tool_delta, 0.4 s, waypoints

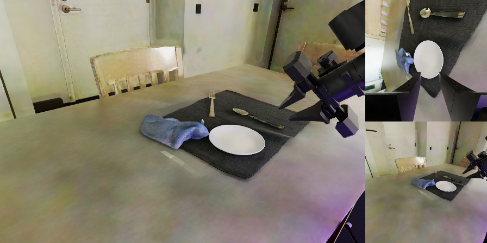R 235 214 458, -52 73 44, 72 65 -23, 29. Camera 331, 2 47 88, 100 -3 0

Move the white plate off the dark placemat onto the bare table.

R479529568498497532501
